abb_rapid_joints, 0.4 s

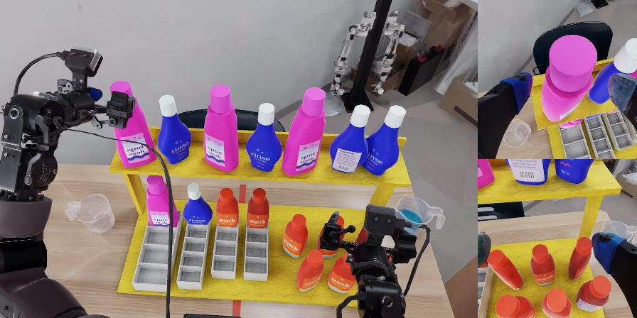R joints -23 39 14 134 37 -25 -27, 318 -247 314, 95 -10 -30, -11 -99 0, 90. L joints -84 -51 34 75 -68 -4 71, 458 243 484, 83 -24 -51, -27 -96 0, 68. Camera -79 -25 940, 65 4 -76, 5 -100 0
T_ROB_R: MoveAbsJ [-22.9,39.4,14.0,133.7,36.9,-25.3,-27.3], vmax, fine, tool0;
T_ROB_R: g_MoveTo 90.4;
T_ROB_L: MoveAbsJ [-84.3,-50.6,33.6,75.0,-67.8,-3.9,71.3], vmax, fine, tool0;
T_ROB_L: g_MoveTo 67.9;

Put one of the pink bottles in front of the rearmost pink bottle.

T_ROB_L: MoveAbsJ [-85.3,-47.6,34.9,71.4,-65.9,-4.2,69.5], vmax, fine, tool0;
T_ROB_L: g_MoveTo 67.3;
